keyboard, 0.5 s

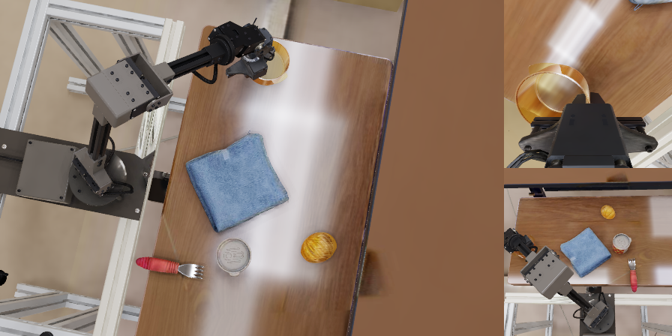R -2 1129 365, -4 100 -1, -88 -4 -47, 5. Camera 1170, 0 99 15, 100 0 0

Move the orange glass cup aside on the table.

> a1 f11 x5
